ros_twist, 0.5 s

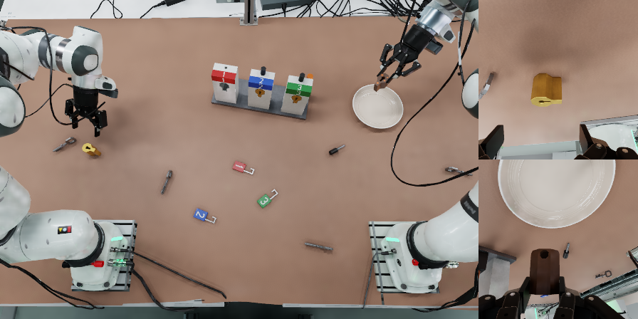R 543 -460 186, -53 49 -69, -78 -60 18, 36. L 377 602 108, -66 26 -70, -37 -93 0, 89. Camera -43 32 1043, 32 2 -95, 0 -100 -2

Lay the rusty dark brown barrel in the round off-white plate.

right_twist: {linear: {x: 0.018, y: -0.084, z: -0.152}, angular: {x: 0.39, y: -0.03, z: -0.25}}
right_gripper: {position: 0.000}
left_twist: {linear: {x: 0.000, y: 0.000, z: 0.000}, angular: {x: 0.00, y: 0.00, z: 0.00}}
left_gripper: {position: 0.089}
